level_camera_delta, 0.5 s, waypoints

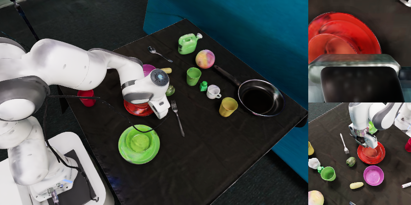R -21 802 507, -14 97 21, 57 25 -79, 42. Camera 860, 0 84 54, 100 0 0

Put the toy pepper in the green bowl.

R602463598477483482538
